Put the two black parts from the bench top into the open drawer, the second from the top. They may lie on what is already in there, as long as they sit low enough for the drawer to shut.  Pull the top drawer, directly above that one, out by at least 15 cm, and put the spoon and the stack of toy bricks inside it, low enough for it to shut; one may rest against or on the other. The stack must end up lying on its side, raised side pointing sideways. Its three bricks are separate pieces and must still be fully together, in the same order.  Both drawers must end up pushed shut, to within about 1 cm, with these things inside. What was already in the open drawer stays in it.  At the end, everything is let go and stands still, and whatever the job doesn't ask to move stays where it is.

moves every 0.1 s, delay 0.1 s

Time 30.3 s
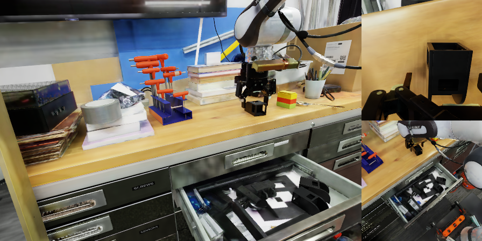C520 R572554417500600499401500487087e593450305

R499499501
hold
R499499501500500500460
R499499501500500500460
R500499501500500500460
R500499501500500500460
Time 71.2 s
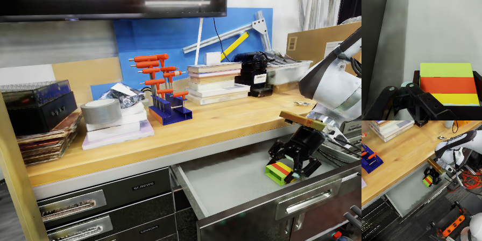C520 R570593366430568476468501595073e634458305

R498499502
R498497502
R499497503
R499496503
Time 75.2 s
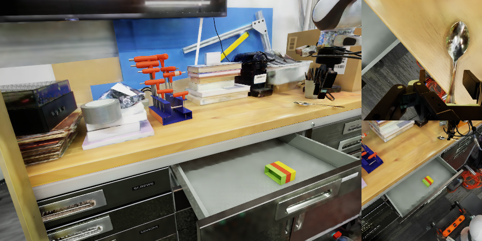C520 R633547418495600504538499592055e625450300

R505509509496505498500
R504506507497505498500
R504505506497505499500
R504504505497504499500
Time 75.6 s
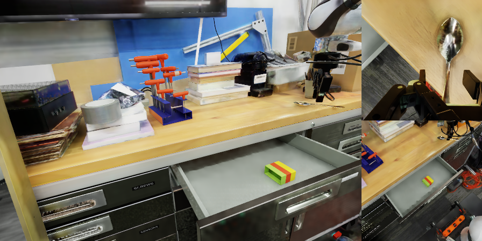C520 R635551421498600502542499591055e626454304

R503505504497504499500
R503504504497504499500
R501502502498503500500
R500500501498502500500
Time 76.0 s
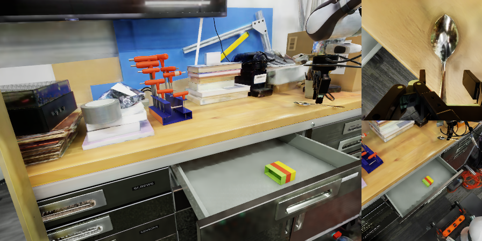C520 R636553423500600501544499590055e626456306

hold
R499498498
R499498498
R499498498
R499498498
R499498498
R499499497
R499499497
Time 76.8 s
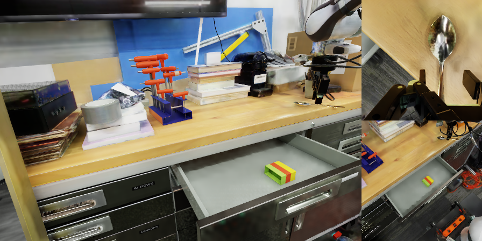C520 R637553423501600501544499590055e626456307

R499499498
hold
hold
hold
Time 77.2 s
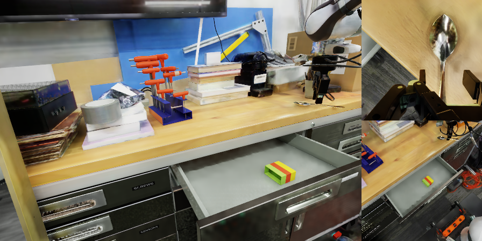C520 R637553423501600500545500589055e626456307

hold
hold
hold
hold
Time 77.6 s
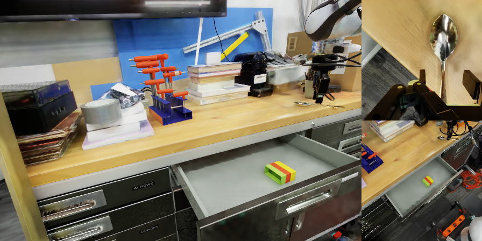C520 R637553423501600499545500589055e626456307

R499503500
R499507501500498501500
R499509501
R499511501500497500500
R500509502501496500500
R501509503501496500500
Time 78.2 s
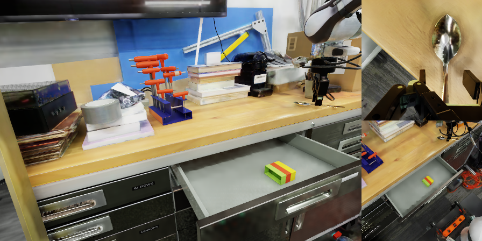C520 R636555422500600498545502589055e627457308

R502509503502495500500
R502508504502495500500
R502505504502495500460
R502504504503496500460
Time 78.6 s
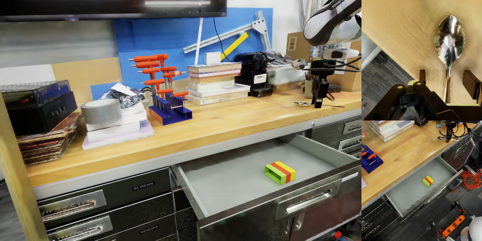C520 R636557422500600497544503590054e627458308

R502504504502496500460
R501506502502497500460
R501507501501497500468
R500507500501497500478
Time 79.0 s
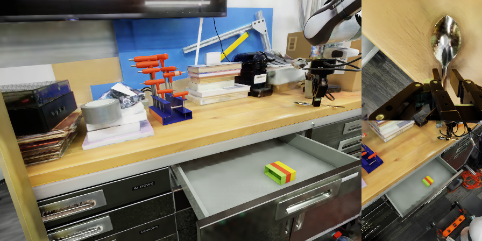C520 R636556423500600499544501590016e627458308

R500507500501497500488
R500507500501497500493
R500507500501497500493
R500507500501497500493
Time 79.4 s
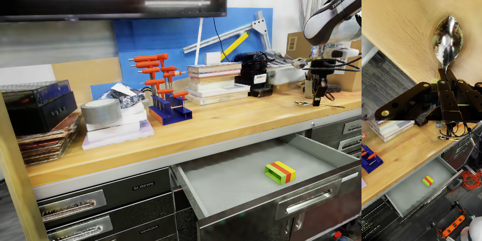C520 R636556423500600499544501590006e627458308

R500507500501497500494
R500507500
R500507500
R500507499
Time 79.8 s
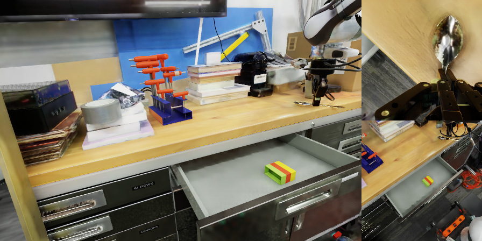C520 R636556423500600499542501591006e627458308

R500507499
R500507499
R500507499
R500507499
R500507499
R500507499
R500507499
R500507499
R497484497501493500493
R494462495501486500493
R488456485501480500493
R484453474500477500493
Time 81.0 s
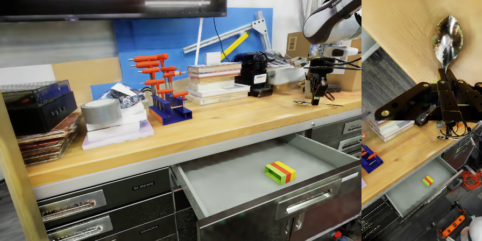C520 R635554424500600499535501594006e627457307

R479466461500475500493
R476481452499474500493
R475492446499473500493
R475498446500473499493
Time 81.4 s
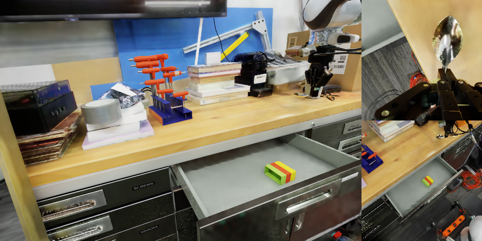C520 R628545417499600499509501600006e624451301

R476499446501474499493
R477498447501474499493
R478497447502474499493
R479497448502474498493
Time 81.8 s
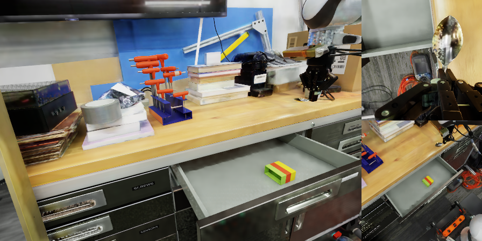C520 R619546406498600498481502598006e618444292

R480497448502474498493
R481498448503474498494
R481500449503474497493
R483501450503475497494
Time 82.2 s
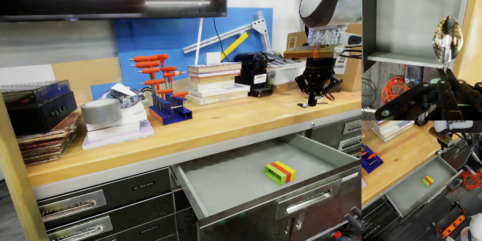C520 R610546394497600497454501589006e610438283

R485510454503475497494
R487517459503475497493
R491529469503476497494
R494537477503478497494
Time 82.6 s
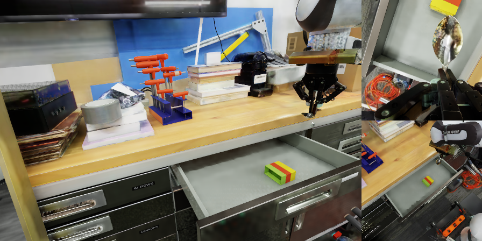C520 R604550382498600497432501574006e601435275

R496537484503481498494
R499540490503484499494
R500543495502485499494
R499547498502486499494
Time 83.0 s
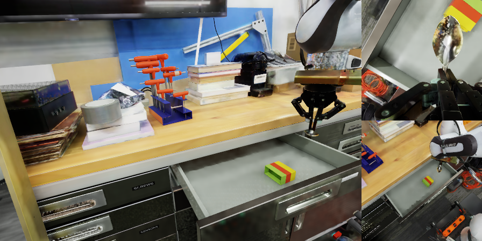C520 R602562377499600498420501559006e601436276

R498535500501490500494
R498536501501493501494
R499537502502496500494
R501536502502498499494e516511524
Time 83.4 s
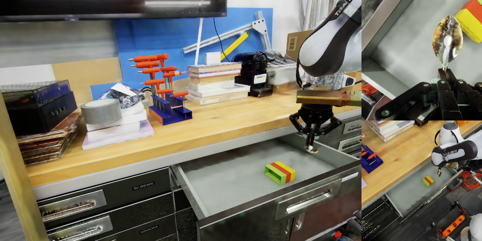C520 R601574377500600498413501550006e609438283

R500536501e513512524
R499531501
R500525501
R501519502
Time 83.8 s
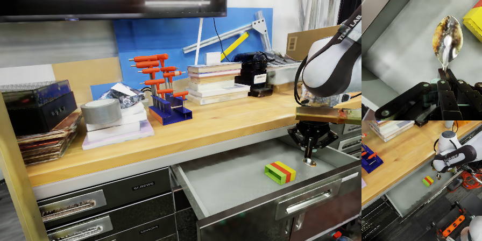C520 R601585376500600497412501548006e614442290

R501514503502502500494
R501511504502502499494
R501506504503502499494
R501505505503502499494
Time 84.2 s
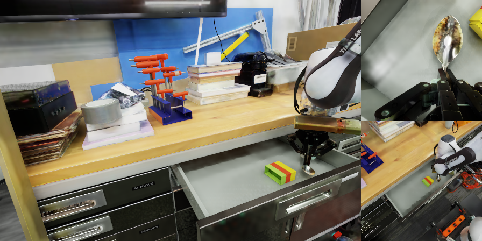C520 R601591376499600497412501548006e616444294

R501504505
R502505504
R502506504
R502503504
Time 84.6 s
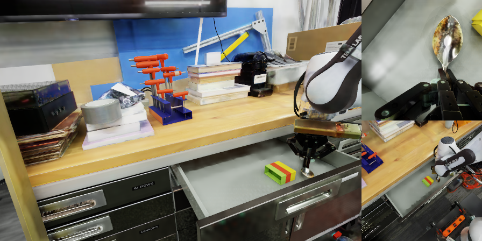C520 R601593376499600498412500548006e617446296

R501501505
R501499504
R501499504
R501499504
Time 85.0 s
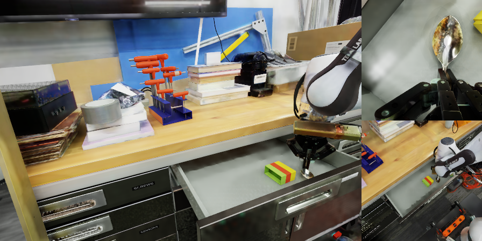C520 R601594376499600498412500548006e617446297

R501499504
R501499504
R501499503
R501498502
R501498501
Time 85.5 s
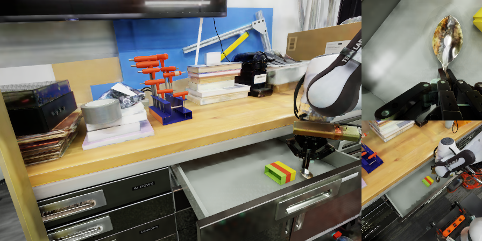C520 R601594377500600499413500549006e617446297

R501498501
R501498501
R501498501
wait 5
R500499499500500500529
R500499499500500500529
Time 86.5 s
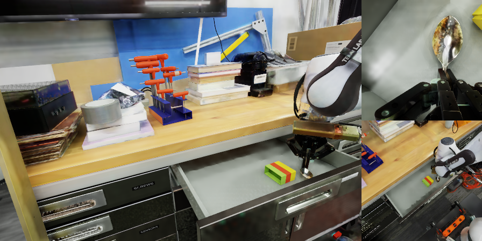C520 R601594377500600500413500549006e617446297

R500499499500500500528
R500499499500500500518
R500499499500500500508
hold
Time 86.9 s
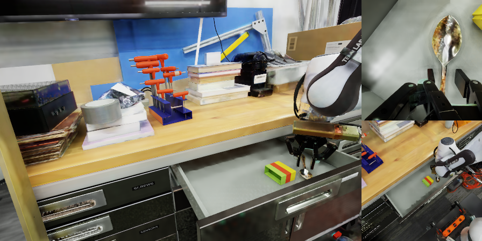C520 R601594377500600500413500549035e617446297

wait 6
R500475498500494500500
R501452497500488500500
R503431493499482499500
R507421486498479498500
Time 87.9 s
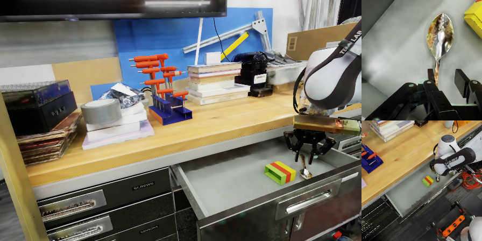C520 R600588379498600501410498544034e615444293

R512430468497476497500
R515444451496474497500
R518467441495476497500
R519484437495478498500
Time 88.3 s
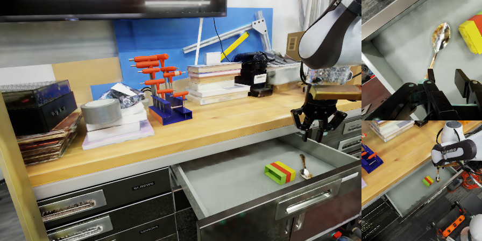C520 R601568373498600499403498523034e602436276

R519495439495481498500
R514499454496486499500
R510499456496486500500
R508499455496485501500
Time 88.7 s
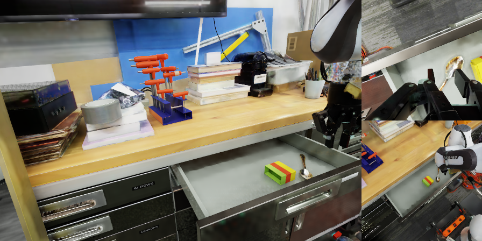C520 R606566358501600494400502506034e591434263

R508499450495483501500
R506498460497486501500
R505507462497485501500e492501475
R504516463497483501500e498500483
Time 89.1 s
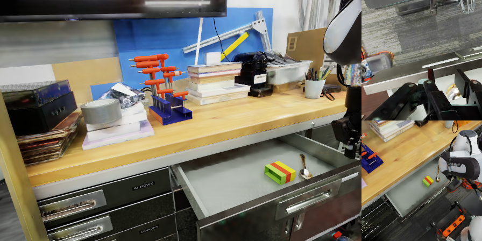C520 R609566346502600490400502492034e586434256

R503519468497484502500
R502529481499485501500
R501537494501487501500
R499535501501489501500
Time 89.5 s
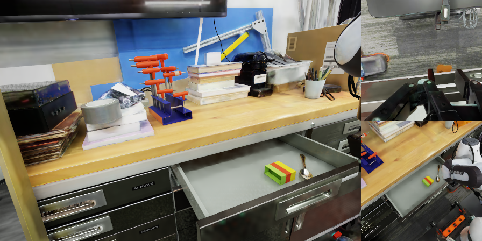C520 R611572338503599489402501479034e587434254

R495537507501490502500
R493537513501490503500
R492528517502493503500
R492519519503495503500
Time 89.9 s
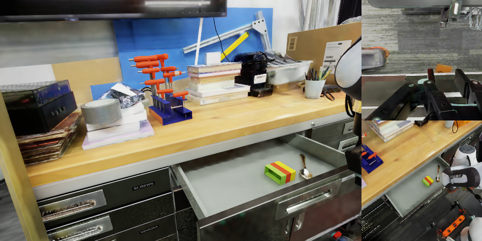C520 R610581339505600491404502471034e592434261

R492510521503498503500
R492504524504498503500
R492501525504499503500
R491501526505499503500
